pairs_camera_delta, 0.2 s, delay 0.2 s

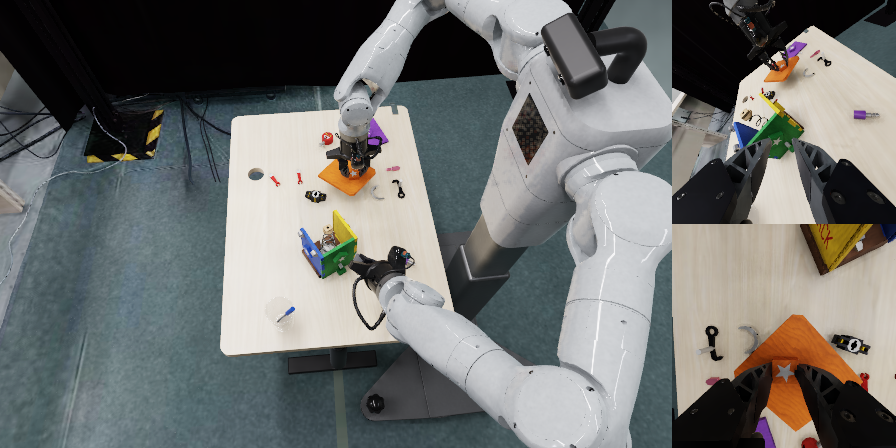R 51 -148 1235, 3 58 81, -99 11 -4, 30. L 66 83 1010, -30 -31 90, 85 35 40, 25. Camera 1071, 0 -50 -86

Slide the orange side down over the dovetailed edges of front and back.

R: position x=+10 y=+26 z=-53 rotation rx=-7.8 ry=+5.9 rz=+6.9 grip=-30 | L: position x=+6 y=-13 z=-22 rotation rx=-3.8 ry=-1.2 rz=+11.2 grip=+1
